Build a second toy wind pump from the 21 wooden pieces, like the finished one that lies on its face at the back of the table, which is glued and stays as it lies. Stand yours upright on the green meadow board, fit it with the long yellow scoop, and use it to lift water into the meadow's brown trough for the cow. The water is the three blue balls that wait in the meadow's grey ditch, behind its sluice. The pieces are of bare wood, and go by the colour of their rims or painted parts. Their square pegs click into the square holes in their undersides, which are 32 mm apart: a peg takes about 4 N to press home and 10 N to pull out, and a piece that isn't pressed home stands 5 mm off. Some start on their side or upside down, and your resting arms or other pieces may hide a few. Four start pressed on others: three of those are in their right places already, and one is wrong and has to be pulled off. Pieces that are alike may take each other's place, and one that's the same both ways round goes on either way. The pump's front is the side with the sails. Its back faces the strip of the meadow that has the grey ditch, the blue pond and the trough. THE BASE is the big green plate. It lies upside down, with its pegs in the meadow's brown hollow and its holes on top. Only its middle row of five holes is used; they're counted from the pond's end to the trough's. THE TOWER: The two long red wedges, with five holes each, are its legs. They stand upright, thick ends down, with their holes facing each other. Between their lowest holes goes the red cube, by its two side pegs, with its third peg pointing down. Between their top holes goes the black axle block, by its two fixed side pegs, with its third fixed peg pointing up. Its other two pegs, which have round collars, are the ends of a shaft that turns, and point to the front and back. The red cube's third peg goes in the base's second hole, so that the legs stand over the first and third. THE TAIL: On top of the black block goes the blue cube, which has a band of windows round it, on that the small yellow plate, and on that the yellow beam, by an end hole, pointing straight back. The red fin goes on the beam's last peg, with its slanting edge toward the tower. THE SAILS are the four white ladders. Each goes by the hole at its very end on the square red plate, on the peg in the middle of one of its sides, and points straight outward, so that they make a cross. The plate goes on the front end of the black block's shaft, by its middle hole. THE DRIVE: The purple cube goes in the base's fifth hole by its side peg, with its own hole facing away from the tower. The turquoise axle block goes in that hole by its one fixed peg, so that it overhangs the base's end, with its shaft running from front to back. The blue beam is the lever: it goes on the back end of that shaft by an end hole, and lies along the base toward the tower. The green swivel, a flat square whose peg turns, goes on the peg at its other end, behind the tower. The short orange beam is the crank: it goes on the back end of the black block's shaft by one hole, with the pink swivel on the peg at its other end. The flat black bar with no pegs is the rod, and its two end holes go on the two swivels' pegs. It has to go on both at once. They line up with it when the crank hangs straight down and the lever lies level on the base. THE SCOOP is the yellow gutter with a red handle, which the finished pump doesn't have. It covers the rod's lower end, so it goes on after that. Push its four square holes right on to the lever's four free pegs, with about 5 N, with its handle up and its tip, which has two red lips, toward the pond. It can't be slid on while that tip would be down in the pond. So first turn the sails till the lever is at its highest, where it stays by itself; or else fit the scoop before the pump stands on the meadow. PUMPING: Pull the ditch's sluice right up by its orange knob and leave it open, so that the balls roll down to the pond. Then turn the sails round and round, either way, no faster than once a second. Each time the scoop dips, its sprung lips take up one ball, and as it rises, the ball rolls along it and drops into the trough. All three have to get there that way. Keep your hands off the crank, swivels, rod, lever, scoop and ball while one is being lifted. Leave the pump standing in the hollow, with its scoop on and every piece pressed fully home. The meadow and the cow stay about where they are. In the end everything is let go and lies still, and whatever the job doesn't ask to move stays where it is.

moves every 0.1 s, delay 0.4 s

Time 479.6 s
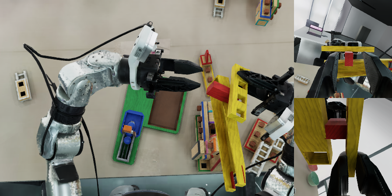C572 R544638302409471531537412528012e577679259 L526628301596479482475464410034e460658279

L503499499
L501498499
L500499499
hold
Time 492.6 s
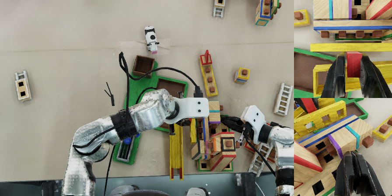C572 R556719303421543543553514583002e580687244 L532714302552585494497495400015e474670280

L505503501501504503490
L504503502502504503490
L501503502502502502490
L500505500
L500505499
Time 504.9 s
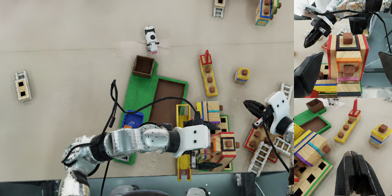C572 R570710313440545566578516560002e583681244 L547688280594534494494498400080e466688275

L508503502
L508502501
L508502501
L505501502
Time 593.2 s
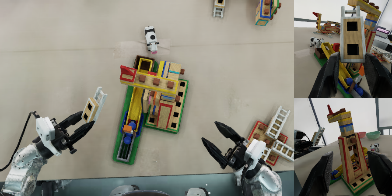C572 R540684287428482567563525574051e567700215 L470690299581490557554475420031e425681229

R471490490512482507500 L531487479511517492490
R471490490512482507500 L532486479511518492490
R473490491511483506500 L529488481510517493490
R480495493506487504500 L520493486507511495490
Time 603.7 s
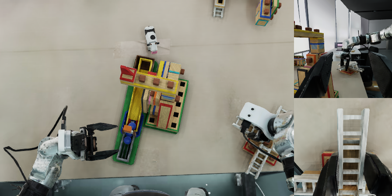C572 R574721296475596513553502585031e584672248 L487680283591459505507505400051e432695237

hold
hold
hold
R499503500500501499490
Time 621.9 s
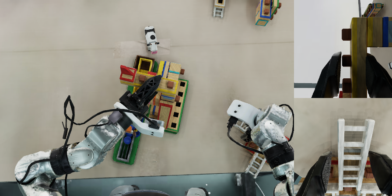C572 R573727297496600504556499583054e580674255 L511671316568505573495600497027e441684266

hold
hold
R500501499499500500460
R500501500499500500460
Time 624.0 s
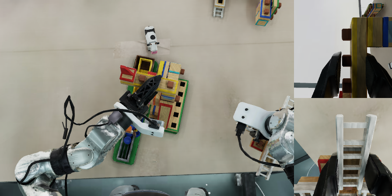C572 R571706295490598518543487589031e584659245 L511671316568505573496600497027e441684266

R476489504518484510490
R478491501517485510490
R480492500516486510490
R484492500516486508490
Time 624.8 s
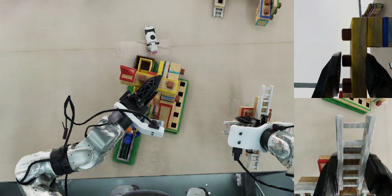C572 R559701294458578547512453588031e580643236 L511671316568505573496600497027e441684266

R486490500517486507490
R486490499517486507490
R486490499517486506490
R486490499517487506490
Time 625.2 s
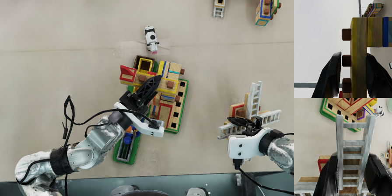C572 R554699293443563552501437578031e581645237 L511671316568505573496600497027e441684266

R486490499516487507490
R486489499517486507490
R485488500517486507490
R486488500518486507490
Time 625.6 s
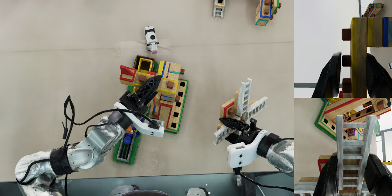C572 R550698293431550552495424565031e583649238 L511671316568505573496600497027e441684266

R486488500517486507490
R486487499518486507490
R486487499518487506490
R485487499517487506490
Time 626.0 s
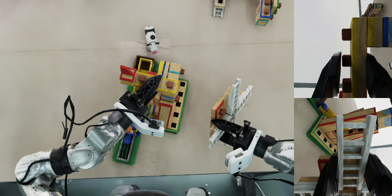C572 R544696292417532546491411546031e585657240 L511671316568505573496600497027e441684266

R484487500517487507490
R483487501516488507490
R484488501515489506490
R490490501510493505490
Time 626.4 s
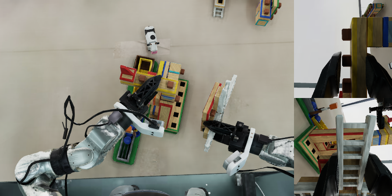C572 R539695292408517535492404526031e585664244 L511671316568505573496600497027e441684266

R491492502506497503490
R491492503504499503490
R488491504504499503490
R489490504503499504490
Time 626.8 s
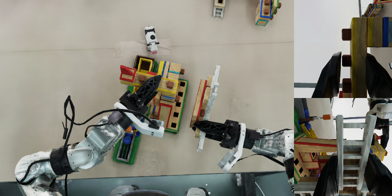C572 R533693292403506522496400508031e584671248 L511671316568505573496600497027e441684266

R490490504502499504490
R490492503501499504490
R490492503502499504490
R492491502502500504490
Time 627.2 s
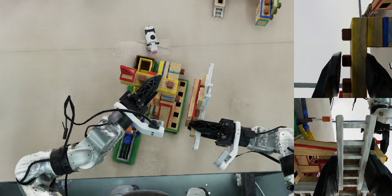C572 R530693293402505520496400504031e583673249 L511671316568505573496600497027e441684266

R495491501501500504490
R498491501501500504490
R499492501500500503490
R499493502500500503490
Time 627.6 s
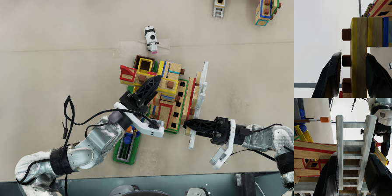C572 R527693293402504518496400502031e583674251 L511671316568505573496600497027e441684266

R499493501500500503490
R500494501
R499496501
R500497500
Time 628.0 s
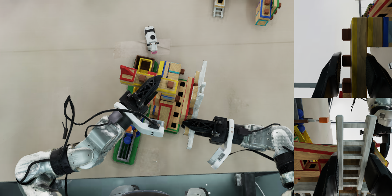C572 R527693293402504518497400502031e583674251 L511671316568505573496600497027e441684266

R500498500
hold
hold
R498500501503501500490 L500503500498500501490
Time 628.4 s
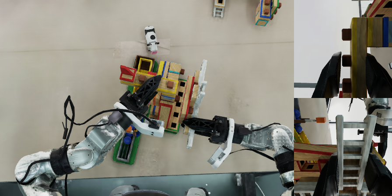C572 R527692294402502518499400502031e582674251 L511671316568505573496600497027e441684266

R495501501505502501490 L500507500497500502490
R496502501505502500490 L500506501
R496502500 L500506500
R497501501 L501505500
R496502500 L500505500
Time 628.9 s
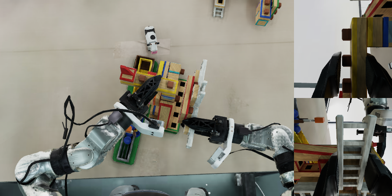C572 R526691294402500519500400501031e583674251 L511671316568505573496600497027e441684266

R495502501 L500505500
R495501501 L500505500
R495501501 L500505500
R496501500 L500505500
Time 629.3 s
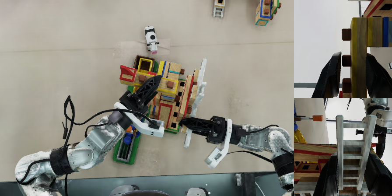C572 R525691294402499520500400497031e583675250 L511671316568505573496600497027e441684266

R495501499 L500505500
R494500498 L501505499
R493500498500498500490 L502505498
R492500497 L503505497499502502490
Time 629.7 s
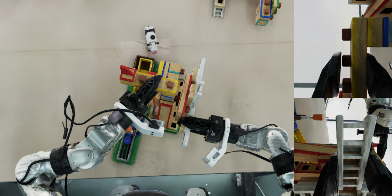C572 R524692295402500521500400497031e582675250 L511671317568505573496600497027e441684266

R491500496500497501490 L504504496499502501490
R490499496500497501490 L505504495499503501490
R490499496500496501490 L506504494499503501490
R491499496500497501490 L506504494499504501490
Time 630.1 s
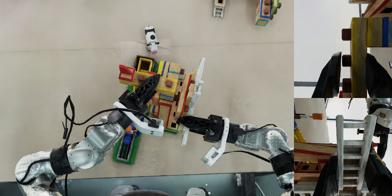C572 R524692295402500522499400497031e582675251 L510671317567505574496600497027e441684266

R492500496500497501490 L506504494499504502490
R493500497 L506504494499504502490
R494500497 L507505494498503501490
R495500497 L507504494498503501490
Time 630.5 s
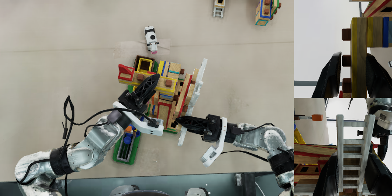C572 R522692295402500521499400497031e582675251 L510671317567505575496600497027e441684266

R495500497 L507504494498503501490
R495499497 L506504494499504502490
R495499497 L506504494499504502490
R495499497 L507504494499504502490
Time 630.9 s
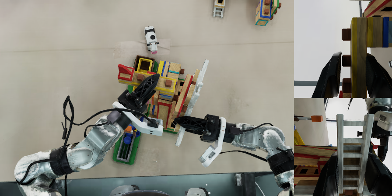C572 R522692295402500520500400497031e582676251 L510671317566505575496600497027e441684266

R495499497 L506504495499503501490
R495499497 L506504495499503501490
R495499497 L506504495499503502490
R499500498500499501490 L504503496499503501490
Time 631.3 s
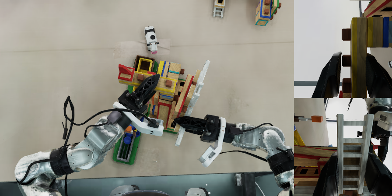C572 R522692295402500520500400497031e582676251 L510671317567505574496600497027e441684266

R502500499 L503501497
R504500499501500501490 L502500497500502501490
R504500498500496499490 L501502498
R505500498499492498490 L501502499
R506502497497489497490 L501502499
R506505495495489497490 L501502499
R505506495496493497490 L501502499
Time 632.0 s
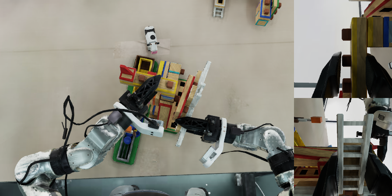C572 R522691294402498519501400497031e582676252 L511671317568505573496600497027e441684266

R503506497498497498490 L500502499
R501505498 L500502499
R500504499 L501502499
R499503500 L501502499
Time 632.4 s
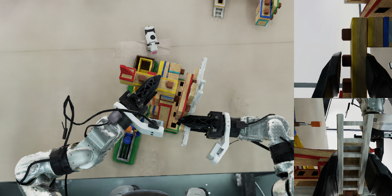C572 R524690294400500508500400499031e580675256 L511671317568505573496600497027e441684266

R499502500 L500502499
L500502499
L501502499
L501502499
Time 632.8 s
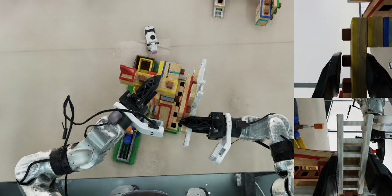C572 R525691294400501507499400500031e580675257 L511671317568505573496600497027e441684266

L500502499
L500502499
L501502499
R501503500504500499490 L501502499
R502506500508501499490 L500502499
R501504500508501500490 L500502499
R500501500505500500490 L501502499
L501502499
L500502499
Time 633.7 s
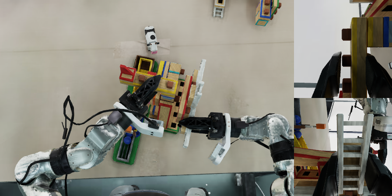C572 R525692294400502506498400499031e579676257 L511671317568505573496600497027e441684266

R500498499 L500502499
R500498499 L501502499
L501502499
L500502499
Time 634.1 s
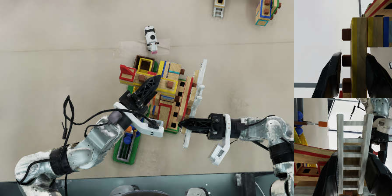C572 R525693294400502507497400493031e580677256 L511671317568505573496600497027e441684266

L500502499
L501502499
R499501501502500500490 L500504499498500501490
R498503501505501499490 L499507499496500501490
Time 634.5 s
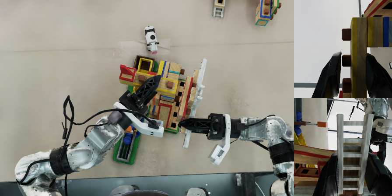C572 R525693294400502507498400492031e580677256 L511671316568505573496600497027e441684266

R497503501504500499490 L500506499497500501490
R497502500 L501506498497501502490
R497502500 L501506498497501502490
R498503500 L501506498497501502490
R498504500 L501506498497501501490
R498504500 L502506498497501502490
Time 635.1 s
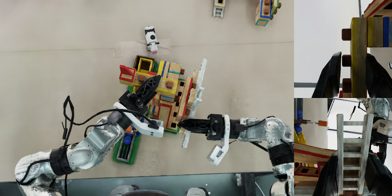C572 R524693294400502507497401489031e580677255 L511671316568505573496600497027e441684266

R498502498 L502506497497501502490
R497500496 L502506497497502502490
R497498495 L502505497
R498495497 L502506498498502501490
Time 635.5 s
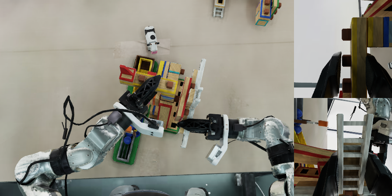C572 R524694294400502507498401488031e580678255 L511671316568505573496600497027e441684266

R498494500 L502506498
R499494501 L502506498
R499495503 L502506498497501502490
R500496505 L502506497497501502490
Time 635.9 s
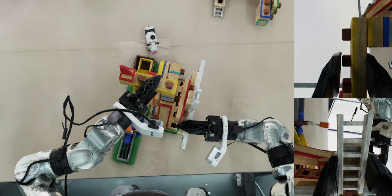C572 R524694293400503507497401489031e580678255 L511671316568506573496600496027e441684266

R500498506 L502506497497501502490
R500502504 L502506497
R499506502 L502506497
R498507500 L502505498
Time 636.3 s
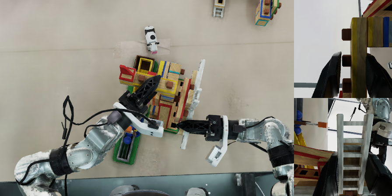C572 R524693294400503507497401488031e580677255 L511671316568505573496600496027e441684265

R498505498 L502505498
R497504496 L502506497
R497502496 L502506498
R497499497 L501506499
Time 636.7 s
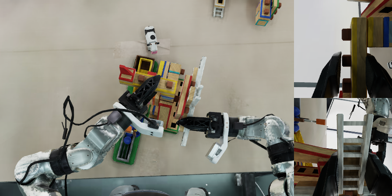C572 R524693295400501507498401488031e579677256 L510671316568506573496600496027e441684266

R497498499 L501506499498501502490
R496499500 L500506500
R496499500 L500506500
R496499500 L500506499
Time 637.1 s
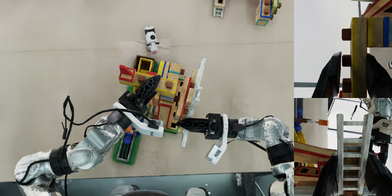C572 R524694294400502508497401488031e579678255 L511671316568506573496600496027e441684266

R497499499 L501506498
R497499499 L501506498
R497499499 L501507499
R497499499 L501506499
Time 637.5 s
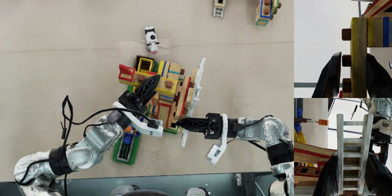C572 R523694295400503508497401488031e579678256 L510671317568506573496600496027e441684265

R498499499 L501507499
R498500499 L502507498
R498500499 L502506498
R501500499 L501503498498500501490
R504500499500500500490 L501500498499500501490
R504500499
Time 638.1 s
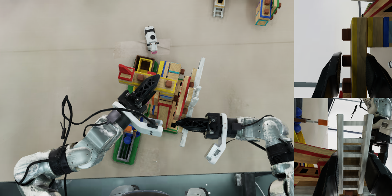C572 R523694295400502508497401488031e579678256 L510670317568506573496600497027e441684265

R504499499498501499490
R504498498495500498490
R503497498495500499490
R502500499497500500490
R502501501
R502502501
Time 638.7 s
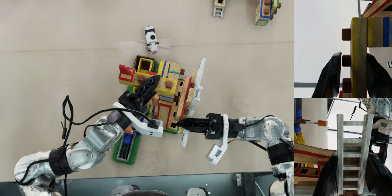C572 R524693294400502507497401489031e579677256 L510671316568506573495600496027e441684266

R502502501
R502501501
R502502501
R501502500
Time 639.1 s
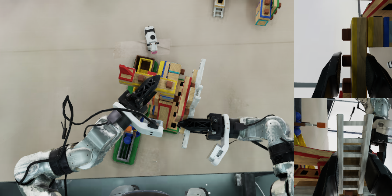C572 R524692294400502506497400493031e580676256 L510671316568506573495600496027e441684266

hold
hold
hold
hold
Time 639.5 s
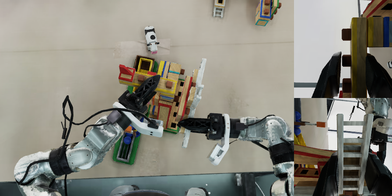C572 R524692294400502507497400493031e580676256 L510671316568506573495600496027e441684266

R500499500 L500503499
R499499500499500501490 L500506499498500501490
R498499500 L500506499
R496499500 L501506498
R496500498 L501505498498501502490
R496500496 L501505498
R496500496 L502505498498502502490
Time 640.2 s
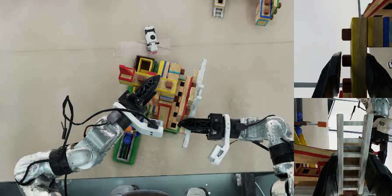C572 R525693294400503507497400493031e580676255 L510671316568506573496600496027e441684265

R497500498 L501505498
R498497498 L501505498
R498494498 L502505498
R499492500 L502505498
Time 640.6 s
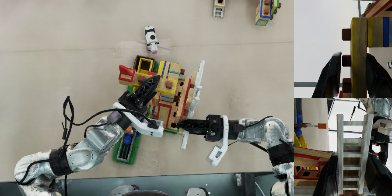C572 R524693293400502507497400494031e580677255 L510671316568506573496600496027e441684265

R499492502 L501505498
R500495504 L501505498
R500496506 L502505498
R500498506 L502505498
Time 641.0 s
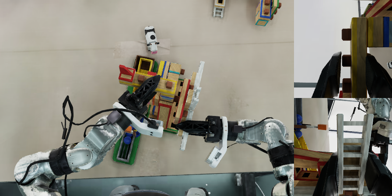C572 R523693292400503507497400494031e580677254 L510671316568506573496600496027e441684265

R500502504 L502505498
R499504502 L502505498
R499506500 L502505497
R498505498 L502505498
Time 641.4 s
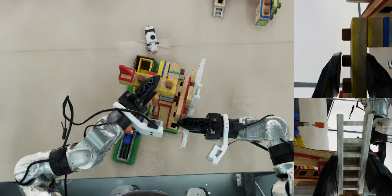C572 R523691294400502507497400494031e580676256 L510671316568506573496600496027e441684265

R497505496 L502505498
R497500495 L502505498
R497496495 L502505498
R497494498 L501505498
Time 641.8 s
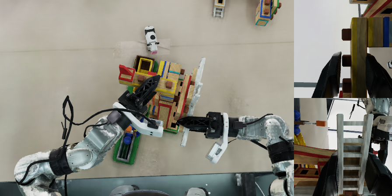C572 R524693295400502508498400494031e579677256 L510671316568506573496600496027e441684265

R498493501 L501505499
R497495503 L500505500
R496496503 L499506500498500501490
R497497502 L500506499
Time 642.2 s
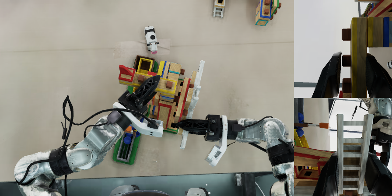C572 R523694293400503508496400494031e580677255 L510671316568506573496600496027e441684265

R497497501e500496502 L501506499
R497497500 L501505499
R498498500 L501505499
R497497499 L501504499
